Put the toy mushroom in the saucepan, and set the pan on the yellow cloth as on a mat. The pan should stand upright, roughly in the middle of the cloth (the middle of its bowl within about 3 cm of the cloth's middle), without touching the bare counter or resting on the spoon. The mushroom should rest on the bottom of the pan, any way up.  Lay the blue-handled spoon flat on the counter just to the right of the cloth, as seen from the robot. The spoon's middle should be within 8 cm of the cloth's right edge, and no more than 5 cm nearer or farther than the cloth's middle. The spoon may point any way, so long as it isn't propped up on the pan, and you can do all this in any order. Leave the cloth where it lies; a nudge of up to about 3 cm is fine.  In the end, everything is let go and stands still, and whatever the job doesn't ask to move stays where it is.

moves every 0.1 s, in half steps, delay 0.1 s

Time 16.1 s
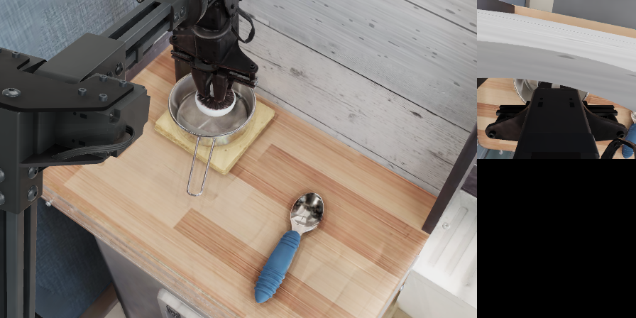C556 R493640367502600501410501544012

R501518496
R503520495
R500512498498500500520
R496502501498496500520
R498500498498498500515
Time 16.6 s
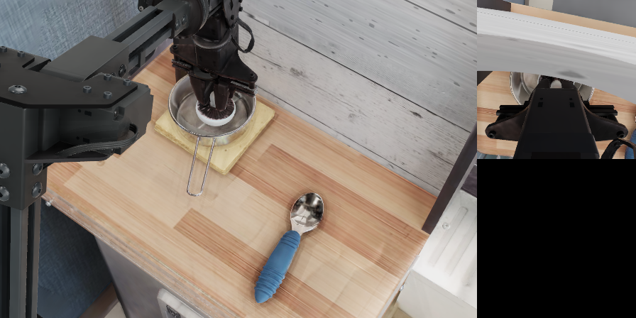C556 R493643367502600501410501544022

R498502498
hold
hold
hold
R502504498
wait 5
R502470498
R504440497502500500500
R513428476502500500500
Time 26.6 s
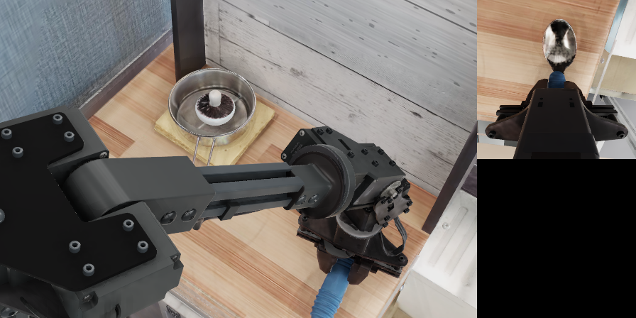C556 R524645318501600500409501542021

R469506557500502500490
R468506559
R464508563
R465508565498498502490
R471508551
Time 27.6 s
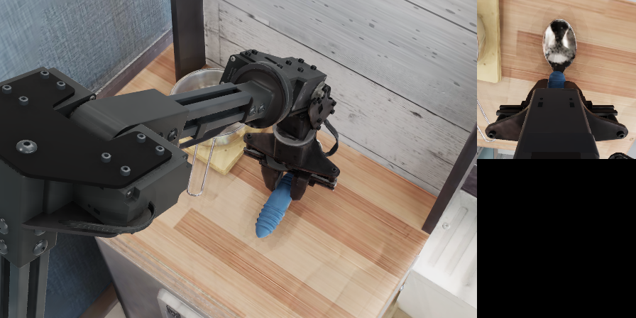C556 R512648341500600500410500544021

R486508528500500500490
R489512522500500498490
R493514519
R494514517502498498490
R496510513
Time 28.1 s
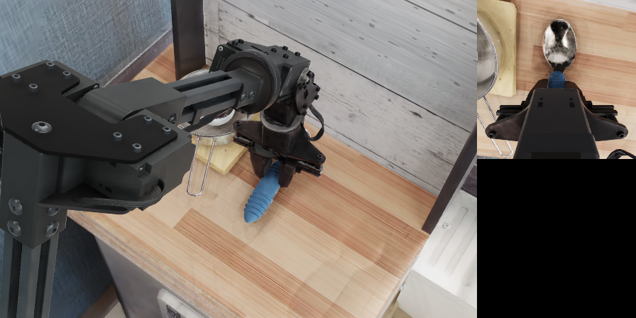C556 R509650346500600499410501545021

R499510506
R498514502
R498512502
R500506498500500500520
R501500494498500502520
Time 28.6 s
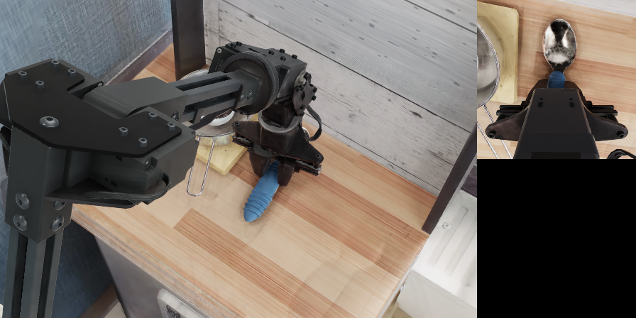C556 R509652348501600500410501544022

R501502496498500500516
hold
hold
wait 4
R502474502
R501448504502500500500
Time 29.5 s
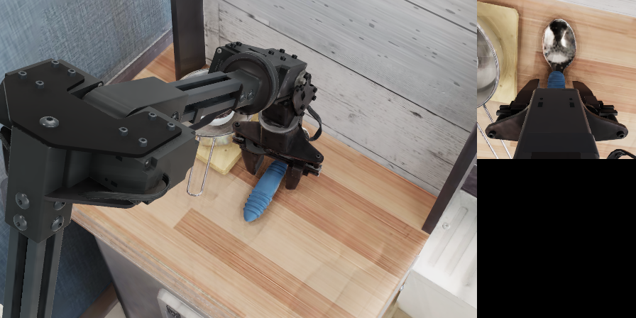C556 R509652347501600499410501544039

R509430491
R520416483
R520430471502500498516
R521440463502502500516
R520446471504502499509
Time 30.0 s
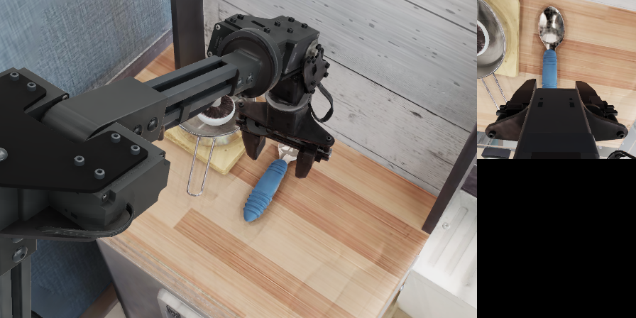C556 R511638343500600499410501544050

R516450482
R507474491
R500494500
R498500502
hold
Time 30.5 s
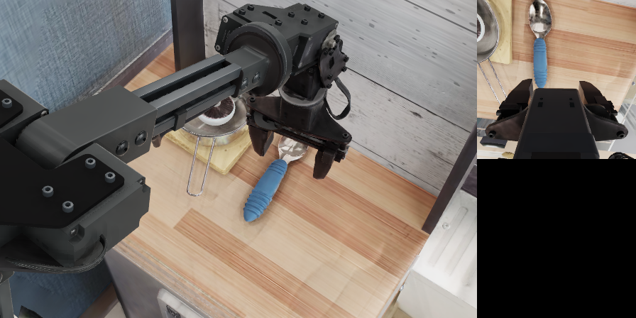C556 R513632339500600499411501545055

hold
hold
hold
hold
hold
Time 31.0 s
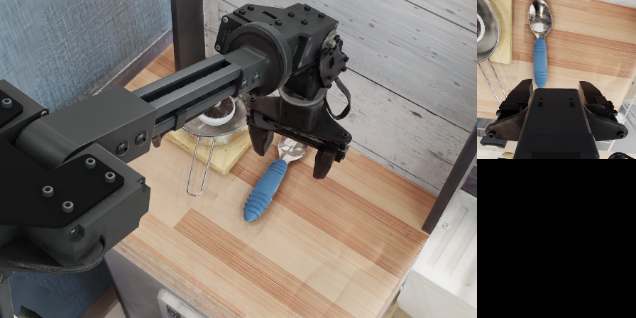C556 R513632340500600499411501545055

hold
hold
hold
hold
hold
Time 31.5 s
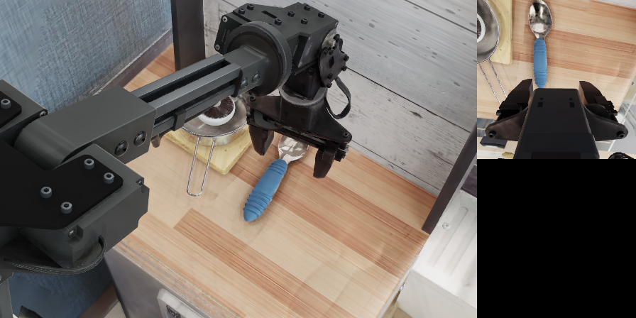C556 R513632340501600499411501545055

done
